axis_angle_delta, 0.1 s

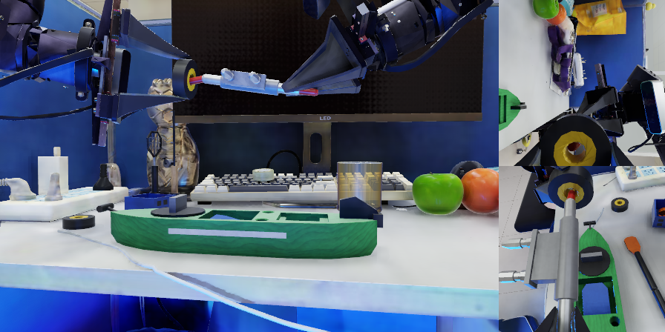R 375 -65 178, 9 88 -47, 97 -20 -17, 10. L 399 66 193, 28 -95 -12, 0 -12 99, 44. Camera -33 -16 111, 100 0 -4, 0 -100 0

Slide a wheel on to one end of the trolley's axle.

right position: 0.0 0.0 0.0; rotation: 0.86 -0.03 0.51 0.2; gripper: 0.0
left position: -0.2 -1.3 0.0; rotation: -0.24 0.65 0.72 0.3; gripper: 0.0
